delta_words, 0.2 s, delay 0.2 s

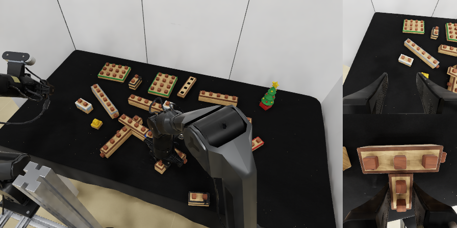R -25 710 375, -1 100 0, 80 1 -60, 31. L -398 511 521, 10 74 66, 99 0 -14, 48. Camera 736, 0 77 63, 100 0 0

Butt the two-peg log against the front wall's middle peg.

R right 1 down 1 tipaway 0 close 3 L right 0 open 1
